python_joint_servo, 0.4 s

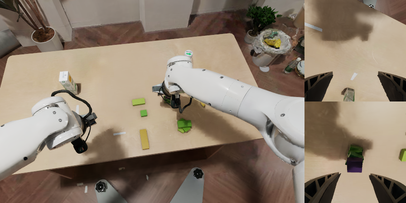R joints -8 -67 -15 -64 -40 -32 48, 590 -107 79, 34 0 -94, 1 100 0, 45. L joints 5 -32 10 -110 30 -7 -74, 442 236 137, 31 15 -94, -43 90 0, 70. Camera 175 13 772, 47 -6 -88, -11 -99 1
right.servo_j([-0.143, -1.171, -0.259, -1.113, -0.701, -0.565, 0.844])
right.gripper.move(0.045)
left.servo_j([0.090, -0.556, 0.174, -1.924, 0.518, -0.116, -1.286])
left.gripper.move(0.070)

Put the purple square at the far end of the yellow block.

left.servo_j([0.047, -0.515, 0.241, -1.953, 0.512, -0.089, -1.261])
